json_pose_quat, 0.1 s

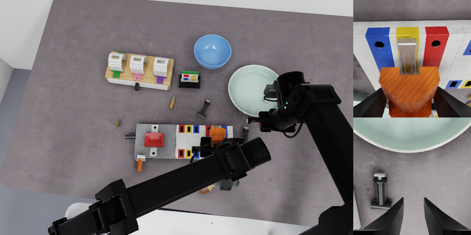R 360 -263 72, 0 1 -100, 7 -100 -1, 24. L 308 -112 58, 49 4 -87, -6 100 1, 50. Camera 144 5 763, 31 3 -95, 9 -100 0
{"right": {"position": [0.360, -0.263, 0.072], "rotation": [0.004, -0.999, -0.036, -0.003], "gripper": 0.024}, "left": {"position": [0.308, -0.112, 0.058], "rotation": [0.255, -0.030, 0.966, 0.012], "gripper": 0.050}}

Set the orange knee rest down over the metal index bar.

{"right": {"rotation": [0.004, -0.999, -0.035, -0.002], "gripper": 0.023}, "left": {"position": [0.308, -0.113, 0.052], "rotation": [0.256, -0.029, 0.966, 0.011], "gripper": 0.006}}
